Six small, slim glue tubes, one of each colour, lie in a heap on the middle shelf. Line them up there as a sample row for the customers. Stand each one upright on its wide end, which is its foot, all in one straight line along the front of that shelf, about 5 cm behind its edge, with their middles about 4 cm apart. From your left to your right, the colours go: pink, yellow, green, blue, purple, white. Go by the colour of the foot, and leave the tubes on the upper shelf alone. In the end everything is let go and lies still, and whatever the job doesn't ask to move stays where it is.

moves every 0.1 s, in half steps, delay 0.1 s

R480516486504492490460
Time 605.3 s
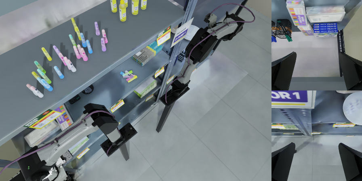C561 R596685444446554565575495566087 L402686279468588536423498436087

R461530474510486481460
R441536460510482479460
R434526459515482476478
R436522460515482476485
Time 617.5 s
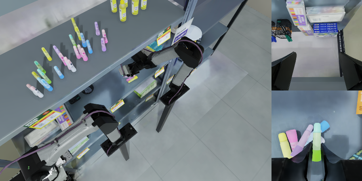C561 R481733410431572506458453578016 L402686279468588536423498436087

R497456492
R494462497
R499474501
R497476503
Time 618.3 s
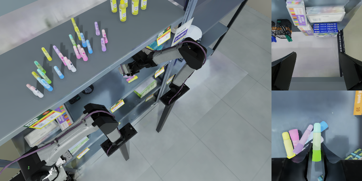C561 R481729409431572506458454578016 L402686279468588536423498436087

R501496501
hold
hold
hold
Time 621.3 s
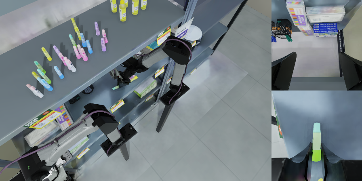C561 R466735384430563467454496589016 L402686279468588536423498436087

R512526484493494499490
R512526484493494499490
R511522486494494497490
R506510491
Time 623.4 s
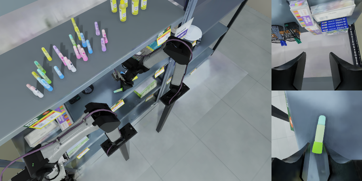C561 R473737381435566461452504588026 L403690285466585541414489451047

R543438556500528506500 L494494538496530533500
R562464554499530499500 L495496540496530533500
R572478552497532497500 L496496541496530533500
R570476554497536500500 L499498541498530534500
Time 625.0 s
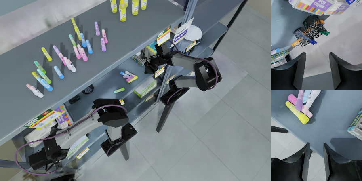C561 R513727412424564514520503598026 L407699307461571558413451502047

R561486534506536503500 L506498545499532538500
R549488527506530503500 L505496538502526532500
R547486523506528503500 L506498537502528535500
R550490523506528503500 L506500539502532538500
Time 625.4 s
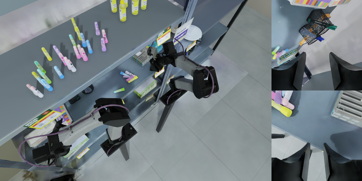C561 R521726417428563528537502593026 L409701313462568563419442513047

R541490520506524503500 L512504548501538542500
R520488511506512503500 L515504553501540545500
R501486501 L515502551502540547500
R499486501 L514502549502540547500
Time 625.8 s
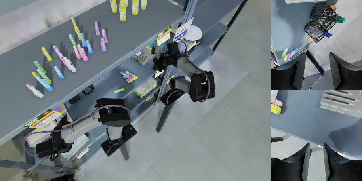C561 R527727420431563536547501588026 L412705320465563569431433526047

R500486503506500503500 L515502548504540548500
R500488503 L516504549504540548500
R499492501 L518502548504540548500
R499494501 L516500546504540548500
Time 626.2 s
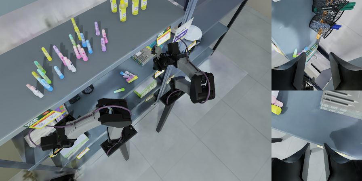C561 R527726419431562537547500588026 L417709328470558576450423540047

R500494503 L508494532506528539500
R499496501 L508494530506526537500
R500496503 L509494528505524535500
R500496503 L512494531506526534500
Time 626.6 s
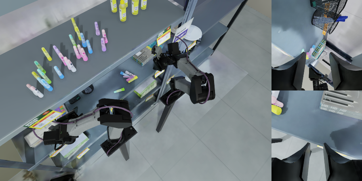C561 R527726419431562537547500588026 L419711331473555579464418545047

R500496503 L508492524506520528500
R500496503 L506490520508518527500
R499496501 L506490520508516524500
R500496503 L509492522508518524500
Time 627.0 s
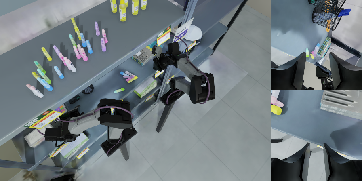C561 R527725419431562537547500588026 L420712334476553581475416548047

R500496503 L509492522508518524500
R499496501 L507492521506518525500
R500496503 L507490518506516523500
R500496503 L503486514507512518500
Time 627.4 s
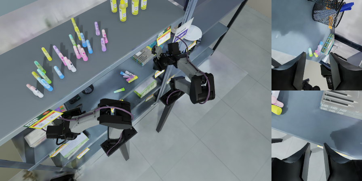C561 R527726419431562537547500588026 L422713337479552583483415549047

R500496503 L502486510509508517500
R500496503 L500486508509506514500
R500496503 L500486508507506513500
L500484508507506513500
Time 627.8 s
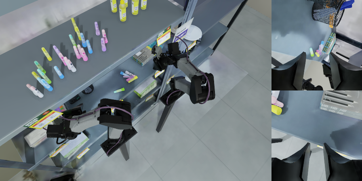C561 R527725419431562537547500588026 L422713337479552583486414550047

L500484508507506513500
L500486506507504510500
L500492506504504507500
L500496503
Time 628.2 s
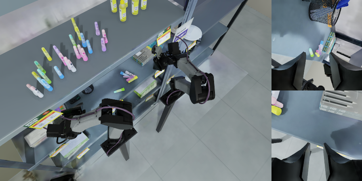C561 R527725420431562537547500588026 L422711338478549585491413548047

hold
hold
L510506513500510508500
L519512524500520517500
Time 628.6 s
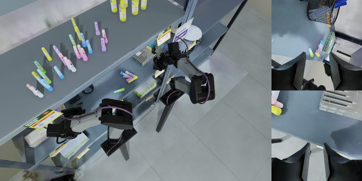C561 R527725420431562537547500588026 L422711338479547585493412547047

L526516533499528524500
L522514535499532530500
L519512535498532534500
L518510534499532535500
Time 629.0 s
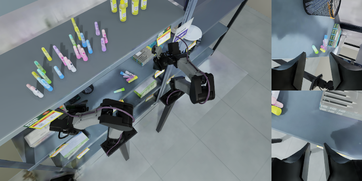C561 R527725420431562537547500588026 L427714344488546588510412547047

L519512532501532534500
L519512532499532535500
L519514532499532535500
L519514532501532534500
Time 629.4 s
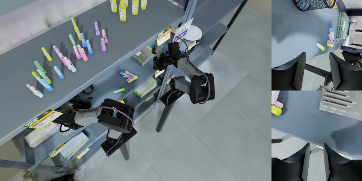C561 R527725420431562537547500588026 L431715350497544590532415543047

L518516531501530534500
L518516531499530535500
L519518529499530535500
L518520531499530535500
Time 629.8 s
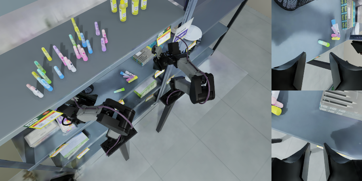C561 R527725420431562537547500588026 L437717356508543590553422533047

L516522529501528537500
L513524529498528537500
L512528528498526537500
L510528530498526537500
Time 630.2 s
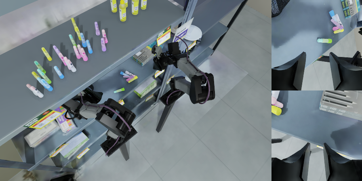C561 R527725420431562537547500588026 L442718361518542589570431518047

L510532530498524537500
L510534530496524538500
L510534530498524540500
L509532531498524540500
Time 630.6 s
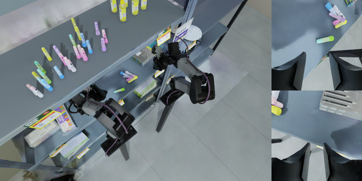C561 R527725420431562537547500588026 L448720366527543586583444502047

L509534531499524538500
L508534532499522538500
L508532532501522540500
L508530532502522541500
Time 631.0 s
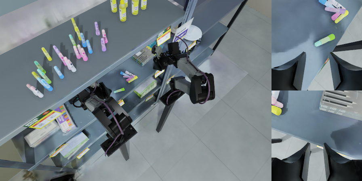C561 R527725420431562537547500588026 L454723371535546582590458485047

L506530534504522542500
L508532535504522542500
L508530535502522541500
L509528537504522540500
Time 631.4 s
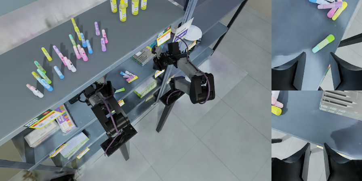C561 R527725420431562537547500588026 L460725376541549577591474468047

L495522528503512531500
L491516530505508530500
L489512531505506527500
L493512530503506525500
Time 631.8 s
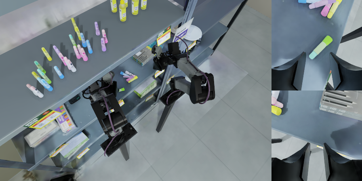C561 R527725420431562537547500588026 L465728378544552573589486456047

L492512526502504521500
L486508526503502520500
L483508526502502518500
L488508527502502518500
